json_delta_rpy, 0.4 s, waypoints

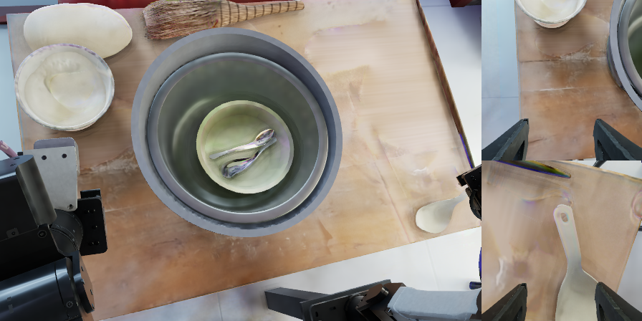R 186 -524 90, 9 -31 -95, -96 -27 0, 47. L 272 253 278, 46 -6 -89, -6 -100 4, 46. Camera 177 180 854, 19 -27 -94, -20 -95 23

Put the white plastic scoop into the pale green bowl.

{"right": {"position": {"x": 0.0, "y": 0.1, "z": -0.1}, "rotation": {"roll": 0.0, "pitch": 0.0, "yaw": 0.1}}, "left": {"position": {"x": -11.1, "y": 16.7, "z": 4.9}, "rotation": {"roll": 1.2, "pitch": -0.5, "yaw": 3.9}, "grip": 0.52}}
